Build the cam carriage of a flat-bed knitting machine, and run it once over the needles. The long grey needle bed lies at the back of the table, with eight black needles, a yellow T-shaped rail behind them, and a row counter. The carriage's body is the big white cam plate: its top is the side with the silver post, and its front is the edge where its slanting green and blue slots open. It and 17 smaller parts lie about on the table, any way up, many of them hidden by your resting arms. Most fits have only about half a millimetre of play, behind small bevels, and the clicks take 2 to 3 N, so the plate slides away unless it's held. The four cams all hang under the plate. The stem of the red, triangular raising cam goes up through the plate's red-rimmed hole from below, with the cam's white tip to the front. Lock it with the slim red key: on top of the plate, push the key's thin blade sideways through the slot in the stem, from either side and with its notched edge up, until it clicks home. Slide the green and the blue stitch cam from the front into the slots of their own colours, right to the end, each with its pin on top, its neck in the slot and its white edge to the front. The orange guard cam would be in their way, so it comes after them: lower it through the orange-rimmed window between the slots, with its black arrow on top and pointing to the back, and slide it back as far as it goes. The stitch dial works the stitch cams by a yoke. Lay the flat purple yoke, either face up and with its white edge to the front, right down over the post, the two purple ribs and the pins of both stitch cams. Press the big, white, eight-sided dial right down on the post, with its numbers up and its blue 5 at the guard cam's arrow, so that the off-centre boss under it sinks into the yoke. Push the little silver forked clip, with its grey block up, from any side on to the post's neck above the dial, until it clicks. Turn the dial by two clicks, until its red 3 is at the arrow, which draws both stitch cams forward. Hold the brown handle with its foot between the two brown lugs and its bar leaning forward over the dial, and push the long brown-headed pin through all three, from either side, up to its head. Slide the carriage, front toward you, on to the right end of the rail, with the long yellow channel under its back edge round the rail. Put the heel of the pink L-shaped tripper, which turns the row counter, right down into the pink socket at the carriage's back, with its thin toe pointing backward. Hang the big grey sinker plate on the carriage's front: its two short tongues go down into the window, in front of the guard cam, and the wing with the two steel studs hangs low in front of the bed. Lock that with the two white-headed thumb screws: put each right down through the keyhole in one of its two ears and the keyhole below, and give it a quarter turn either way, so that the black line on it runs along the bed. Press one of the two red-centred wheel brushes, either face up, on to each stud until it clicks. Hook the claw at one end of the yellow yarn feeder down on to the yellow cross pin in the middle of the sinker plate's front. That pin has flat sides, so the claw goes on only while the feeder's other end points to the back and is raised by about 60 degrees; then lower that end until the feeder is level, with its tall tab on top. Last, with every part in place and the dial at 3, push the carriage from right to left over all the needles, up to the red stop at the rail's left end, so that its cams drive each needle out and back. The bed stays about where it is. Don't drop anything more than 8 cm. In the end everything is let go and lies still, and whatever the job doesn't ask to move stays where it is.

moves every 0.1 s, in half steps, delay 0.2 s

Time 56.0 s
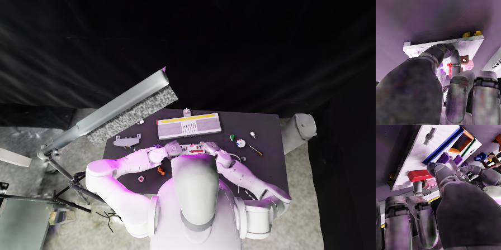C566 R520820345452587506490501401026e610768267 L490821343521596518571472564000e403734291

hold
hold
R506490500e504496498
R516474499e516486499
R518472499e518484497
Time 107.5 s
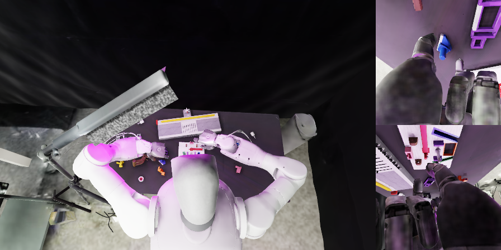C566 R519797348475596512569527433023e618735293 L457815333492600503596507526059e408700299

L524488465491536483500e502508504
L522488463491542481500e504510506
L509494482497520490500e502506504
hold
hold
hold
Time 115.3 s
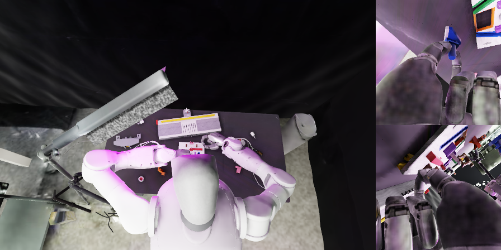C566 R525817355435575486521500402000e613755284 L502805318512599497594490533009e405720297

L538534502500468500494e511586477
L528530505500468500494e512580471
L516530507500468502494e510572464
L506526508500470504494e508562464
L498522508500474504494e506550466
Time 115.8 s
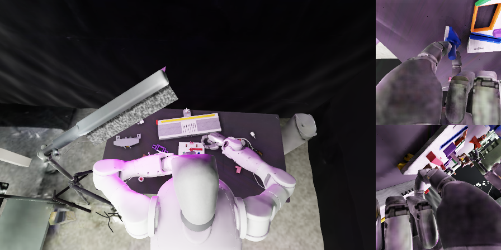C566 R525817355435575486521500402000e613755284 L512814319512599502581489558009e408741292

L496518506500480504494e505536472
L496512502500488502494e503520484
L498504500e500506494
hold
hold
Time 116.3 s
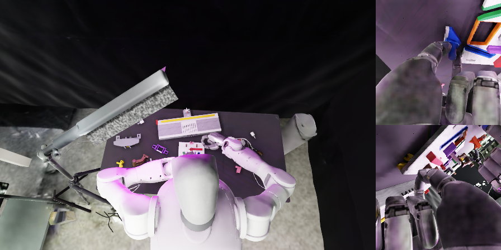C566 R525817355435575486521500402000e613755284 L511818321508600504570491571009e409751286

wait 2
R500504500
R500506500
R500506500
R500508500
R500508500
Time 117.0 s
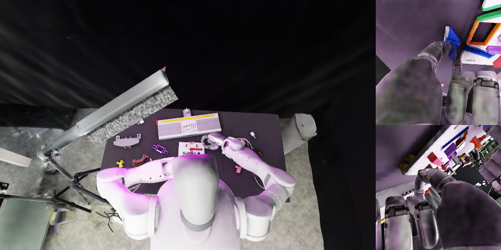C566 R525818355435575486521500402000e613755284 L511818321508600504569491572009e409751285

R498508500
R498508500
R500506498
R502506498
R500506500
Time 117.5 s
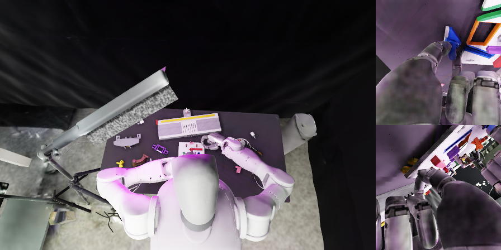C566 R525820355435575486521500402000e612756284 L511818321508600504569491572009e409751285

R500506500
R500508498
R502508498
R502508498
R502508498
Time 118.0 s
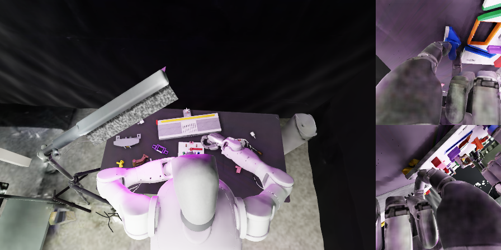C566 R524820355434574487521501402000e612756284 L511818321508600504569491572009e409751285

R502508496
R502508496
R502508496
R502508496
R502508496
R504508496
R504508496
R502508496
R502508496
R502508496
R502506496
R504504496
R502506496
R502506496
R502506498
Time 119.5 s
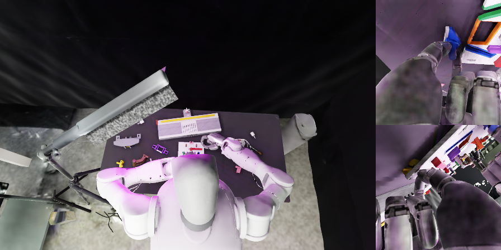C566 R524820355434574487521501402000e612756284 L511818321508600504569491572009e409752285

R502506498
R502506496
R502506496
R502506498
R502506498
R502506496
R502506496
R502506498
R502506498
R502506496
R502506496 L504504506502498500494
R502506496 L505508510502494500494
R502506496 L506506508502494500494
R502506498 L506504508e509486525
R502506498 L505504510500498502494e508482528
R502506496 L503500512502498500494
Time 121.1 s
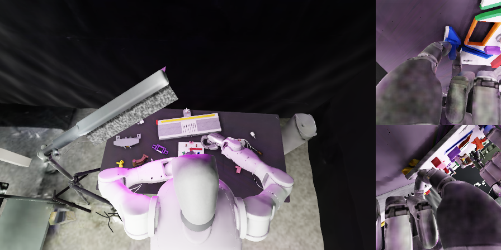C566 R524820355434574487521501402000e612756284 L512819323508599506567490574009e410752286

R502506496 L504500508
R502506496 L504500508
R502506496 L504500506e507486518
R502506498 L504500506e505484520
R502506496 L504498508
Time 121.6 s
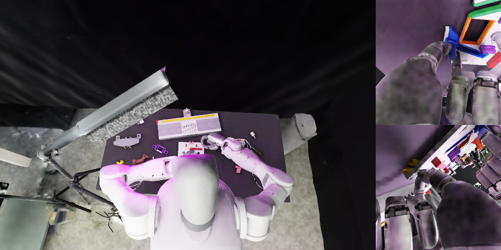C566 R524820355434574487521501402000e611756284 L513820325508599506566490574009e412750290

R504506496 L504500506
R502506496 L502500506
R502506496 L504500506
R502506498 L502500504e505490514
R502506496 L502500504e505488514
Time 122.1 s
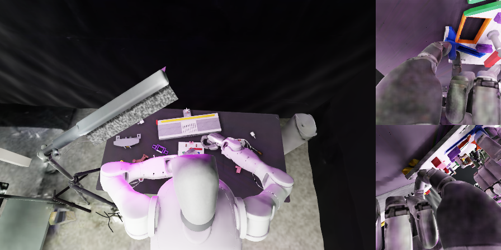C566 R524820355434574487521501402000e611756284 L514820327508599507566490574009e413748292

R502506496 L504498506
R502506496 L504500506
R502506496 L504500506
R502506498 L502500504
R502506496
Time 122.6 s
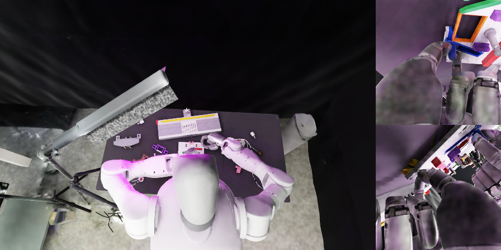C566 R524820355434574487521501402000e611756284 L514820328508599507566490574009e414747294

R504506496
R504506496
R502506496
R502506498
R502506498
R502506496
R502506496
R502506498
R502506498
R502506496
R502506496
R502506498
R502506498 L500500500500500502514
R502506496 L500500500500500502514
R504506496 L500500500500500500510
R504506496
R502506496
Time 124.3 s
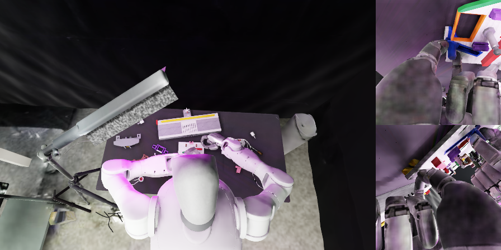C566 R524820355434574487521501402000e611756284 L515820329508600506566490574017e414747295

R502506498
R502506498
R502506496 L502498498500506500500
R502506496 L504498498500512500500
R502506498 L504498498500514500500
R502506498 L504498498500514500500
R502506496 L502500498500514500500e503478518
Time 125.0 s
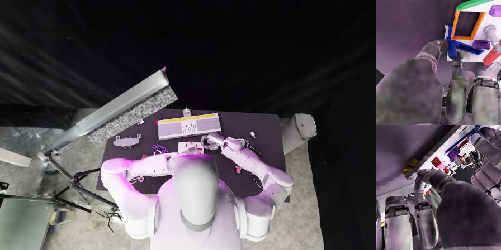C566 R524820355434574487521501402000e612756284 L515819328508600506570490570018e414746296

R502506496 L502500498502514500500e505476520
R502506498 L504496500502514500500
R502506498 L504498498500514500500
R502506496 L504498498500514500500
R504506496 L504498498500516500500
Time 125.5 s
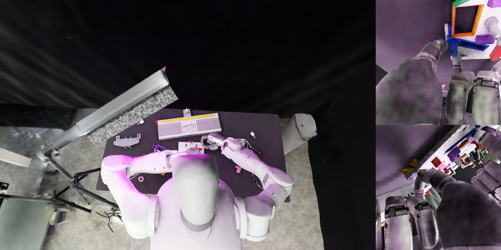C566 R524820355434574487521501402000e611756284 L516819328508600505579490561018e415742299

R502506498 L504498498500516498500e509478519
R502506496 L504498498500514498500e511474521
R502506496 L506498506502512500505
R502506498 L506500508500510500505
R502506498 L507498514
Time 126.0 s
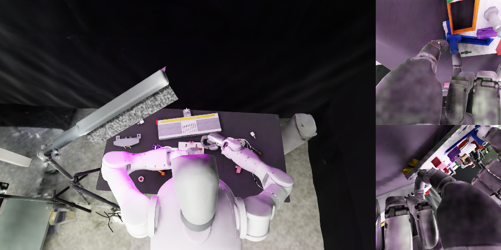C566 R524820355434574487521501402000e611756284 L516819328510599504586490550019e417738303

R504506496 L509498519
R504506496 L507498514e513488515
R502506496 L507500512e513486515
R502506498 L507500516
R502506498 L505500514
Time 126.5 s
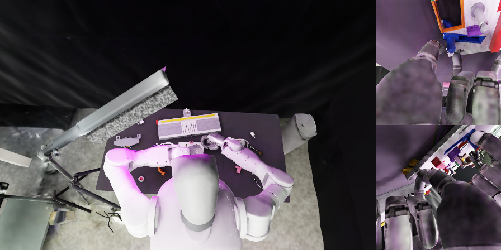C566 R524820355434574487521501402000e611756284 L518819331510599503588490547022e420737305

R502506496 L503498510
R502506496 L506498508
R502506498 L505500510
R502506498 L505500510
R502506496 L506498508e509490511
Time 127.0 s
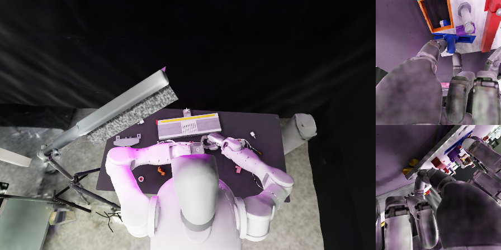C566 R524820355434574487521501402000e611756284 L519819334510599503588490547022e422736307

R504506496 L504498508e509488511
R502506498 L502500506
R502506498 L504500504
R502506496 L504500506
R502506496 L504500506
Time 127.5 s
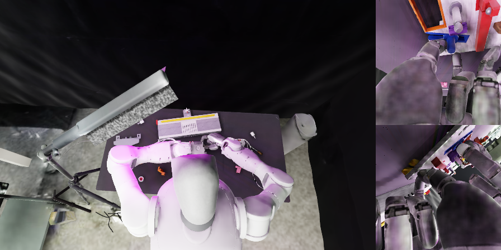C566 R524820355434574487521501402000e611756284 L520819337510599503588490547022e424735308

R504506498 L504500506
R504506496 L504498506
R502506496 L504498506
R502506498 L504500506
R502506498 L504500506
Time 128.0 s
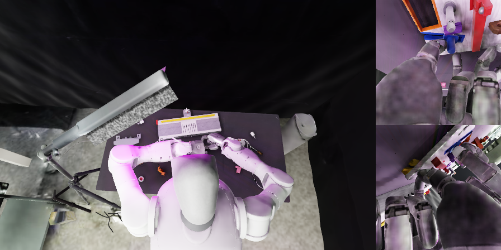C566 R524820355434574487521501402000e611756284 L521819338510599503588490547022e425735309

R502506496 L504500506
R502506496 L504498506
R502506498 L502498502
R502506498
R502506496
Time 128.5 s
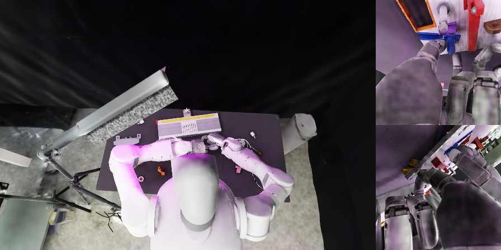C566 R524820355434574487521501402000e612756284 L521819340510599503588490547022e425735309

R502506496
R502506498
R502506498
R502506496
R504506496
R502506498
R502506498
R502506496
R502506496
R502506498
R502506498 L500488498e496494500
R504506496 L497468490e484484497
R504506496 L493466488e482482495
R502506496 L494484496e490490497
R502506496
R502506498
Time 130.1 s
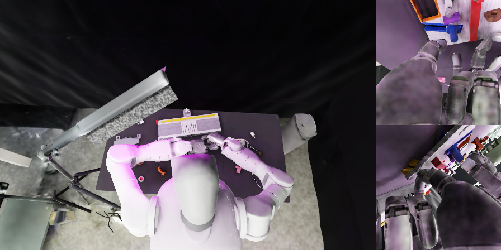C566 R524820355434574487521501402000e612756284 L521813338510599504588489547022e423732309

R502506498
R502506496
R502506496
R502506498
R502506498
R502506496
R504506496
R504506496
R502506496
R502506498
R502506498
R502506496
R502506496
R502506498
R502506498
R502506496
R502494496
R502482498
R502474500
R502484500
R504496500
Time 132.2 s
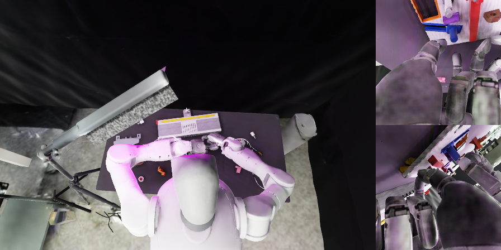C566 R524818354435575486521500402000e612756284 L521813338510599503588490547023e423732309

hold
hold
hold
L489492487492492494500e477506483
L466474466479478479500e435516450
L458468468479474479500e427514440
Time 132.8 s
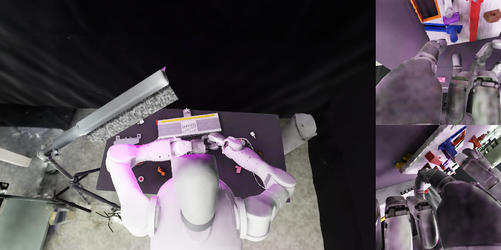C566 R525817354435575486521500402000e613755284 L521813338511599502587489548023e422732308

L475484487491486489500e464506468
L494498498
hold
hold
hold
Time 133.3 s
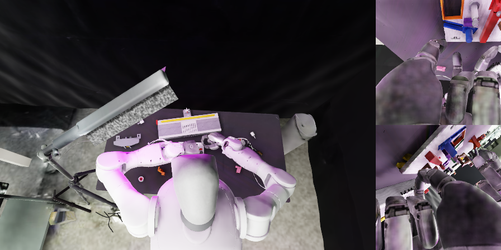C566 R525817354435575486521500402000e613755284 L515809333522597494579486559023e412735300

hold
L494500498498496498500e494502494
L481504489490488491500e477510475
L459510478483478483500e457518448
L436514468479468479500e440518421
L412516463477460479500e431510400
L392518458477454481500e430492386
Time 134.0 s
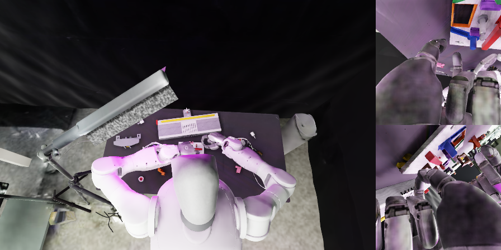C566 R525817354435575486521500402000e613755284 L509810329532594489570485569023e406736292

L376516453479452487500e436472382
L368510451482454493500e446450387
L370504451486458497500e457432402
L382500452488464501500e470424422
L402494459492472506500e483428443
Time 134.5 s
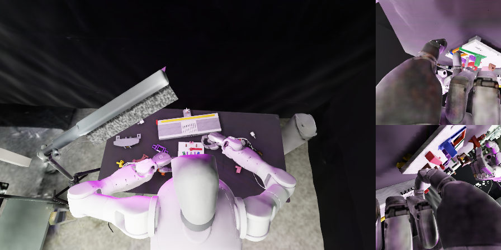C566 R525817354435575486521500402000e613755284 L479812318550586490534492594023e390731264

L428492468496480506500e490440461
L457494480498490504500e495464480
L484498493e498486492
hold
hold
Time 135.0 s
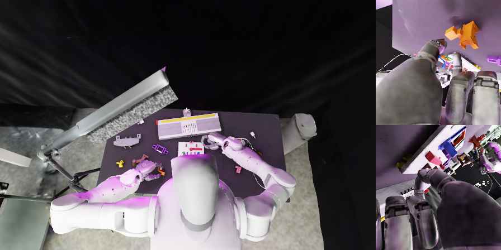C566 R525817354435575486521500402000e613755284 L460811310548587495516497599023e386716252

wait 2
L504508498500500500507
L506514498500500500507
L508514498
L508512500
L506512500
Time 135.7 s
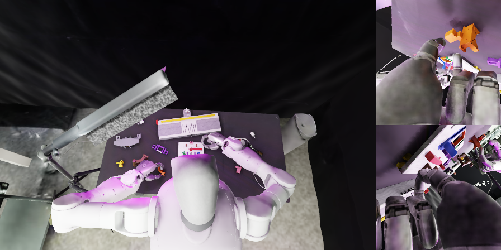C566 R525817354435575486521500402000e613755284 L461813309548587494516498599028e386718253

L504510498500500500505
L504510498500500500505
L506510500
L506508500
L504506500
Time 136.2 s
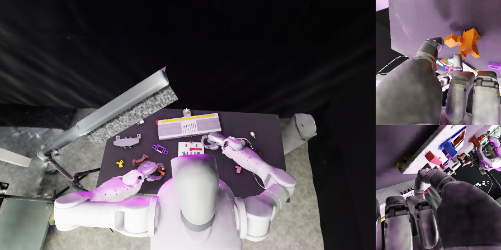C566 R525817354435575486521500402000e613755284 L462816309548587494516498599032e386720254

L502506500
L502508498
L504508498
L504506500
L504506500
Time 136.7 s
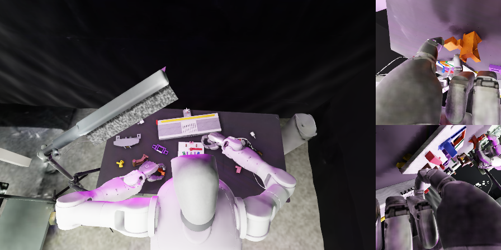C566 R525817354435575486521500402000e613755284 L463817309548587494516498599032e387722255

L504506498
L504506498
L502506500
L502508500
L502506500
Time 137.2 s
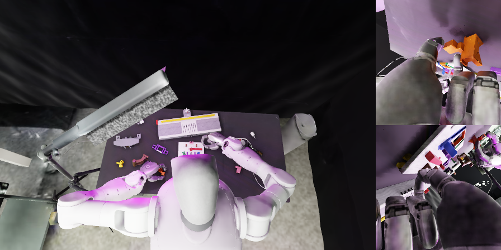C566 R525817355435575486521500402000e613755284 L464819309548587494516498599032e387724256

L502502500500500500466
L502500500500500500466
L500500500500500500488
L500500500500500500488
L500500500500500500488
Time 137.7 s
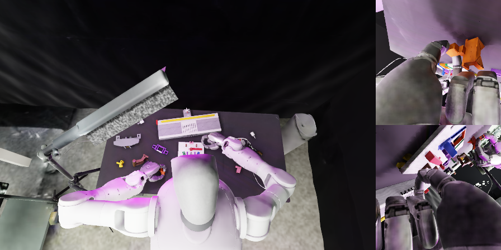C566 R525817355435575486521500402000e613755284 L465820309549587494516498599015e387725256

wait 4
L515490511496498494490e502506504
L554462535487494481490e505518514
L584436549481496473490e507526520
L570442536485500477490e507522516
L531474514495500490490e504510508
L506496502
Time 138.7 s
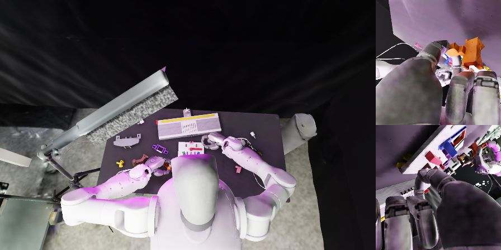C566 R525817355435575486521500402000e613755284 L476811316560579488513506599015e388728258

hold
hold
hold
L516494507496500494490e504510506
L553480523487500479490e513536521
L596456539478502461490e528562538
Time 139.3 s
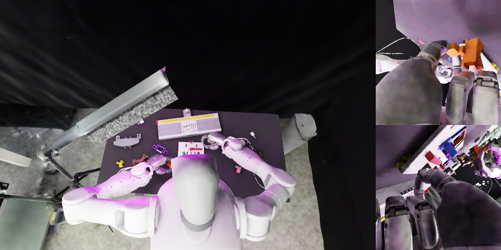C566 R525817355435575486521500402000e613755284 L479809317563577486513507599015e389731260

L626428545473506446490e540578546
L628404545471508440490e550578547
L606402538475508445490e548564541
L567430524484506463490e533540526
L526470507495502486490e514516509
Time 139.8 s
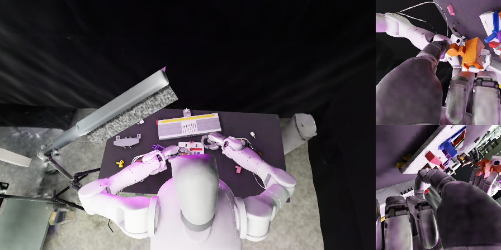C566 R525817355435575486521500402000e613755284 L505792328587540470523522595015e397745269

L504494500
hold
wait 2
R496484502506496498500e504494502
R488442505526482493500e514476509
R482396503549466489500e523454513
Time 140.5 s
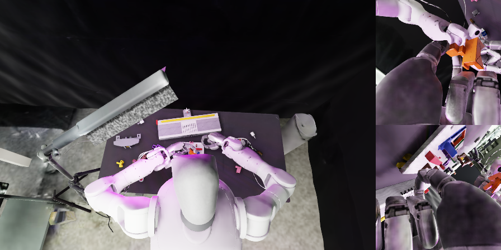C566 R525816355435575486522501402000e614753284 L511786329590528467527523593015e400750272

R478364495565454485500e531436514
R479356477571448482500e534428510
R484364461571448480500e534428502
R490388455565452479500e530436496
R494418460551462483500e523450491
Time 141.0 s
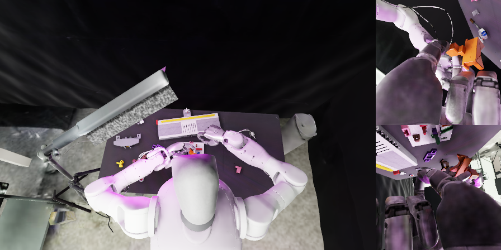C566 R519786351448585507558541430000e620741286 L511786329590528467527523593015e400750272

R498452472531478488500e514470493
R501484488512492495500e506488496
hold
hold
hold
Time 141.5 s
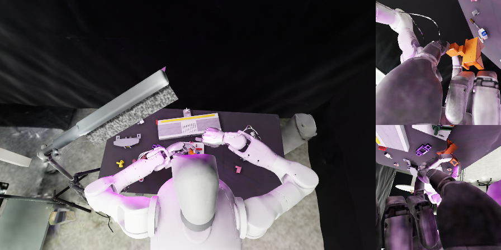C566 R518771344454586523576551461000e625731285 L511786329590528467527523593015e400750272

hold
R492526472e502508492
R473564412e509520474
R470564396e509520472
R487528447e505510484
R499504490
hold
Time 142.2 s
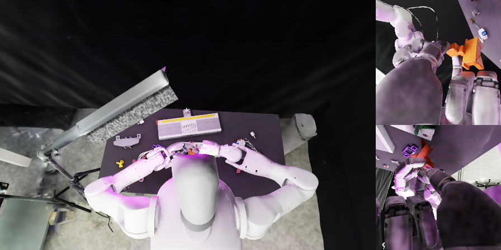C566 R514781330454586523576551461000e626734281 L511786329590528467527523593015e400750272

hold
hold
R500504500500500500514
R498506500500502500512
R498506500498502500522
R498506498498500500514
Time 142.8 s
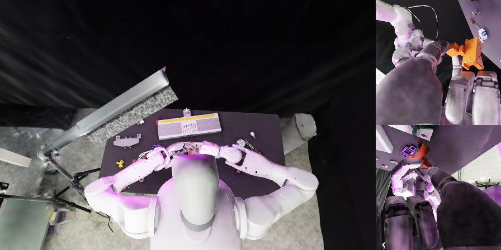C566 R514781329454586523576551461006e626734281 L511786329590528467527523593015e400750272

R496508500500500500512
R494508500500500500506
R494508500
R496508502
R496506502
